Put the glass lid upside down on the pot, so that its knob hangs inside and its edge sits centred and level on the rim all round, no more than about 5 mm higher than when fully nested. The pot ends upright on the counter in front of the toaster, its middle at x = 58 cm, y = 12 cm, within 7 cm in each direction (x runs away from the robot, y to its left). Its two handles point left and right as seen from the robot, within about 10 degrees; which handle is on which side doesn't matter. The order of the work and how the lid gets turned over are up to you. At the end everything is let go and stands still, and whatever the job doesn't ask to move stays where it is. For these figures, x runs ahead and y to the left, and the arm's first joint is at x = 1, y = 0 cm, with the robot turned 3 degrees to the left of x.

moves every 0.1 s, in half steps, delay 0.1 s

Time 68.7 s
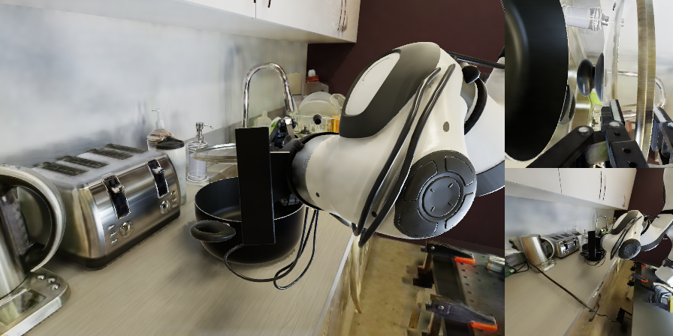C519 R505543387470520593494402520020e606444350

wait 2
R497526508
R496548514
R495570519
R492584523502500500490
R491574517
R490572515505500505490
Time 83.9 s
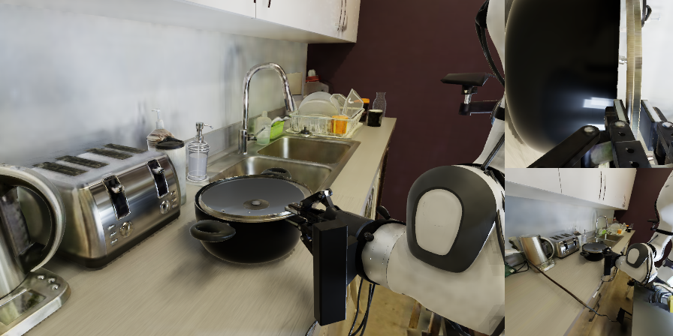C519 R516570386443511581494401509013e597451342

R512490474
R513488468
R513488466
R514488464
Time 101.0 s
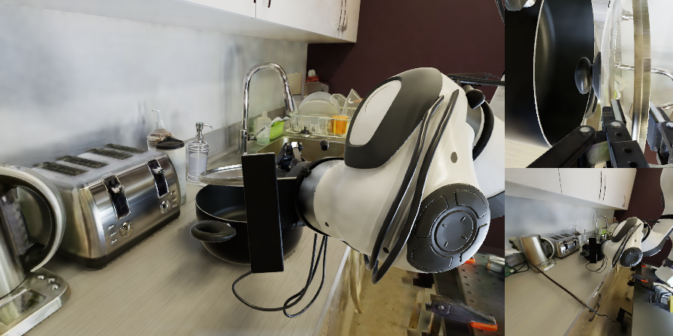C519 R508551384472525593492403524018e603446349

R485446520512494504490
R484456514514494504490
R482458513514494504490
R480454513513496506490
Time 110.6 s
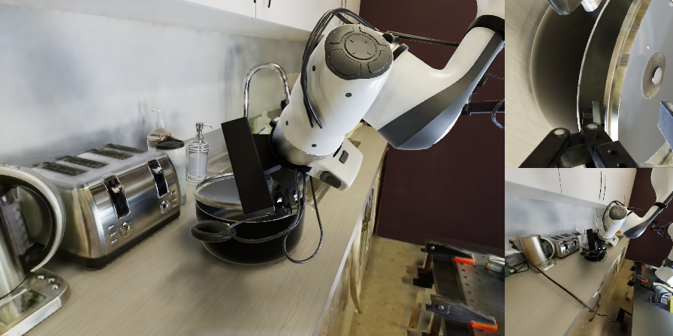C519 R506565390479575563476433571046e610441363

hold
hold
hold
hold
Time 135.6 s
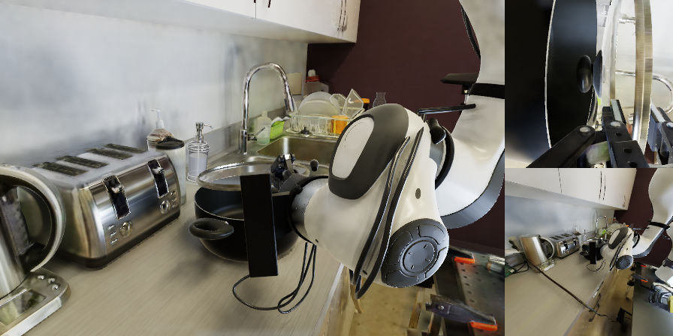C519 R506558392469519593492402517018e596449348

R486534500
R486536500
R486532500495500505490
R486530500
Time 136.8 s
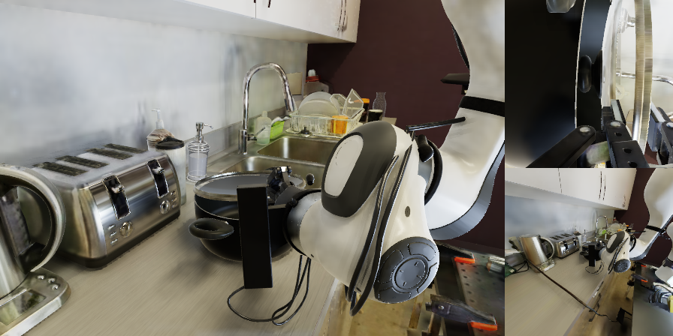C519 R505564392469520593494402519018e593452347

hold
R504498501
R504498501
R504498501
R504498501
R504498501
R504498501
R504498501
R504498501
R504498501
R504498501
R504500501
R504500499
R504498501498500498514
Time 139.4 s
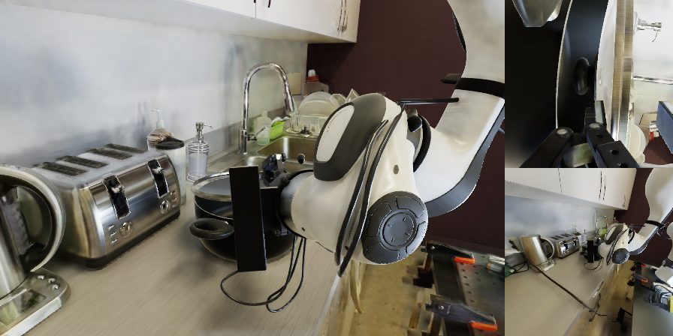C519 R502561394469528591492404527044e596449351

R514506500483502491500
R514508498481502491500
R514508498481502489500
R512506498481500489500
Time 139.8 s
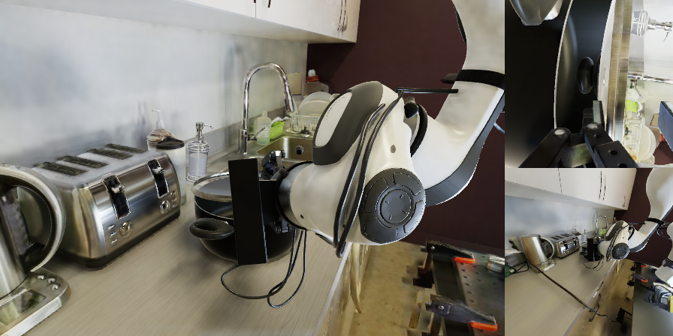C519 R503562394470534589491406532046e598447353

R512506498481500491500
R512506498481500491500
R512506498481502491500
R512506498483502491500
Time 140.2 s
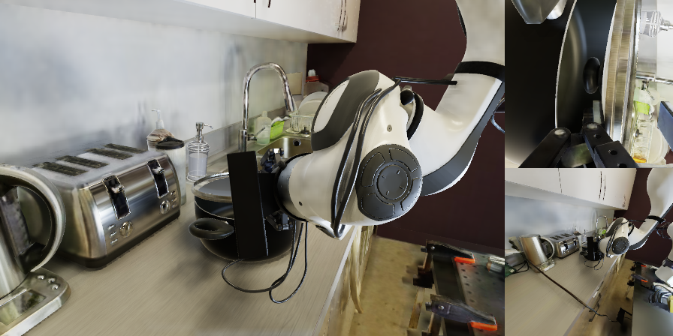C519 R503562394470540587489408538046e600446355

R512506498483502491500
R512508498481500491500
R510508498481500491500
R510506498481500491500
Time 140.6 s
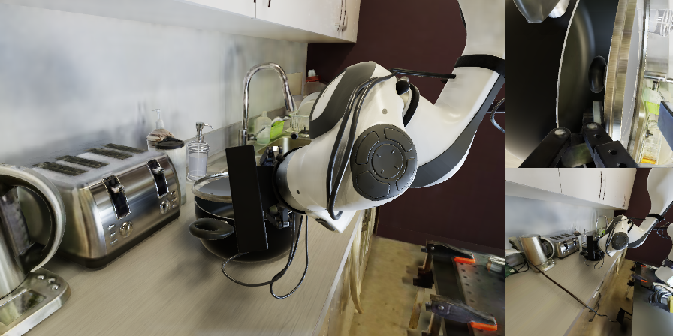C519 R503563395471545585487411543046e601445356

R510506498481500491500
R510506498481500491500
R512506498481500491500
R512504498483500491500
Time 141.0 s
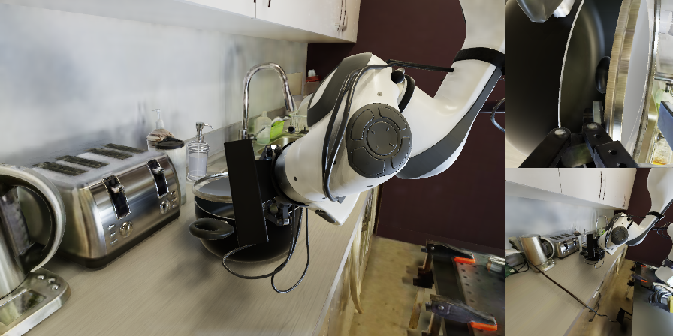C519 R503563395472551582485414549046e603444358

R511504496483500491500
R511504494483500491500
R511504494481500491500
R509504491481500493500
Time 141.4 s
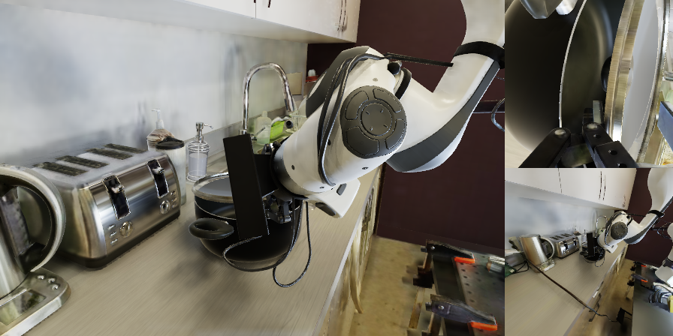C519 R503564395474556579483417553046e604443359

R509504491481500493500
R509504491481500493500
R510504489481500493500
R510504489481500493500
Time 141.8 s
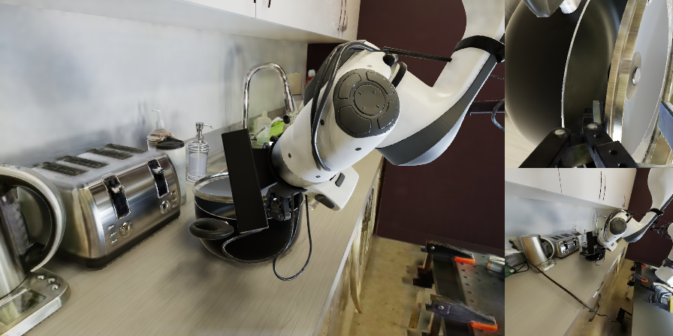C519 R503565395475561575481421558046e605443361

R508502489481498493500
R508502489485498494500
R507500491488498496500
R507500491490500496500
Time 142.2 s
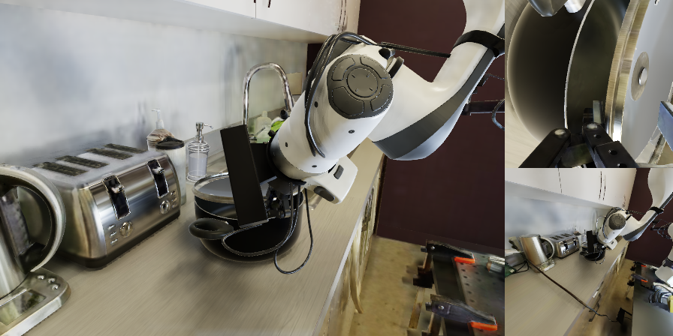C519 R504565394477565572480424562046e606442362

R507500491492500497500
R507500491492498497500
R505498493494498497500
R505498495
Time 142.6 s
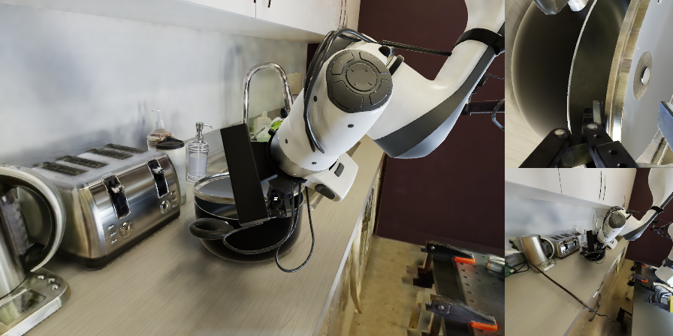C519 R504565394477567571479426564046e607442362

R503498496
R501500496
R501502496
hold
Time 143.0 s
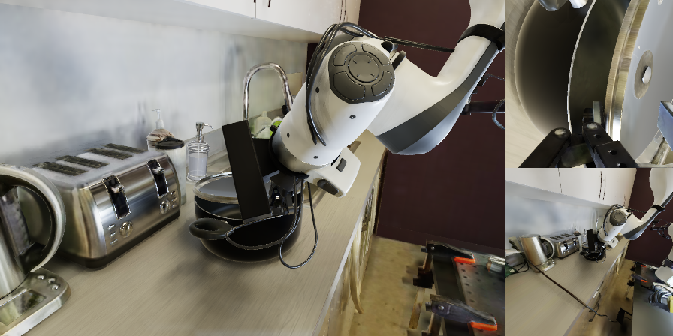C519 R505565393477568569478427565046e608442363

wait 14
R498502498
R499504494498502500500
R502504488
R502506484496500499500
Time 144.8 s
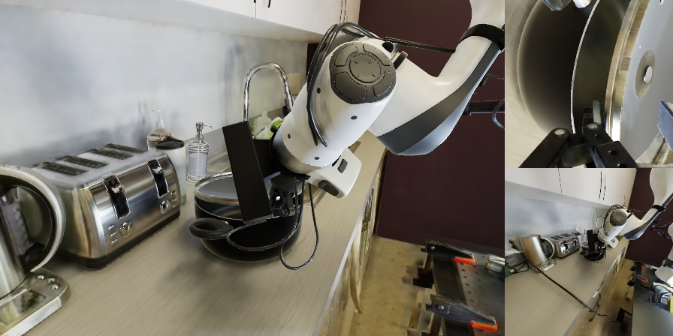C519 R505565393477569569478427565046e608442363

R501506482
R501506480494500499500
R503508480
R503510478
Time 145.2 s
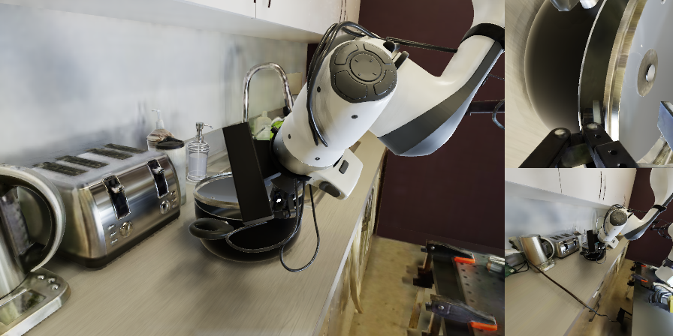C519 R505565391478570568479428566046e608442362

R504508474
R507508469
R510506463
R512504459
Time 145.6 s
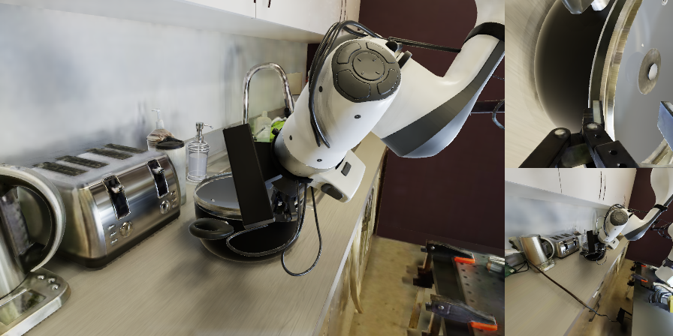C519 R506566389478571567478429567046e608442362

R520480452502500500500
R526458447506500501500
R530428440508500503500
R534404436507500505500
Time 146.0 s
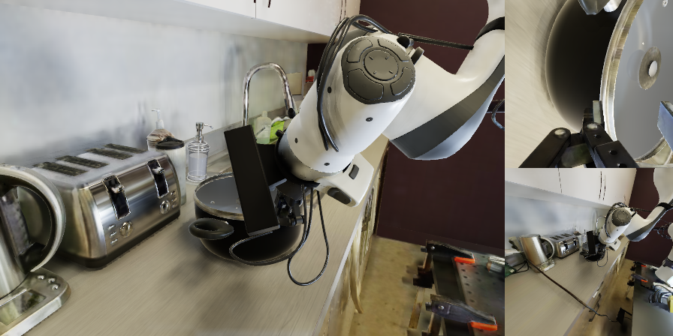C519 R507564384478569569478428566046e610441361

R528424452503500505500
R523452469
R518482487
R517502497
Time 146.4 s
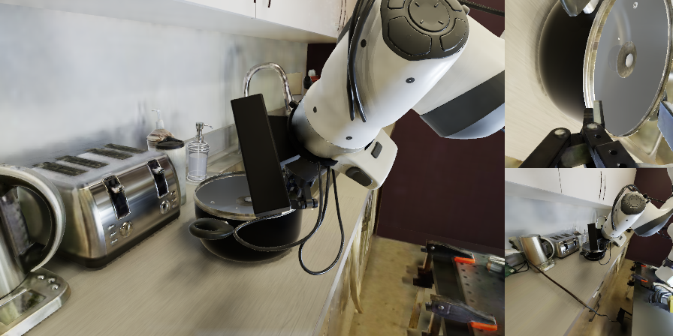C519 R509552377477566571481425563046e616439362

R517508497
R513506496
R507500495
R503496496
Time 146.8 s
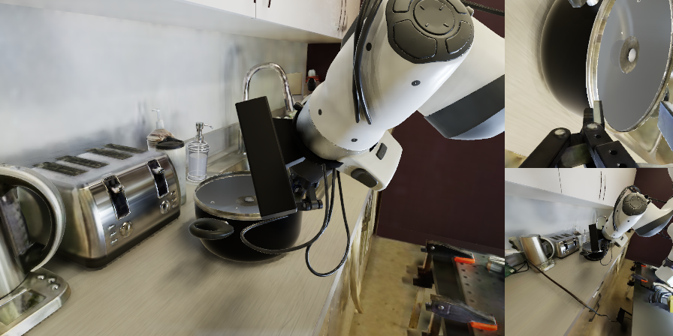C519 R511554377478567571480425563046e617439362

R500494498
R498496498
hold
hold
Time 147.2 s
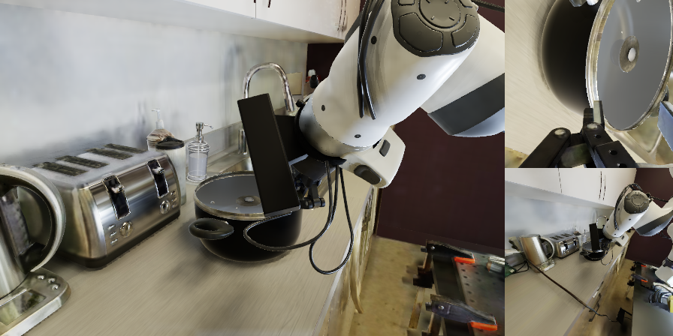C519 R511553377477567571479426564046e618438362

R498504500
R498504500
R498504500
R498504500
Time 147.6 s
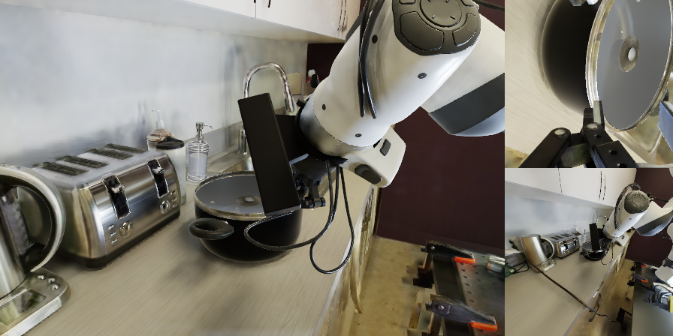C519 R511553377477567571479426564046e618438362

R496502499
hold
hold
hold
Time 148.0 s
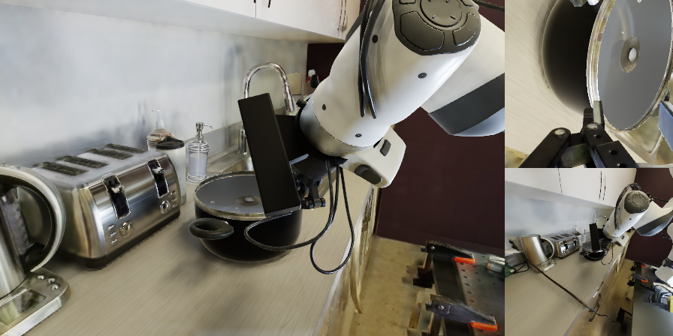C519 R511553376477567570479426564046e618438362

hold
hold
hold
hold
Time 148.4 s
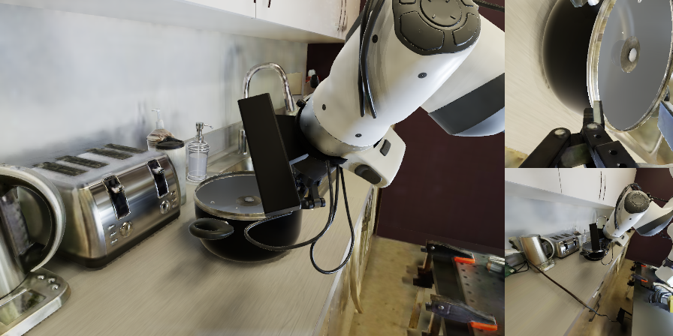C519 R511553376477567570479426564046e618438362

done
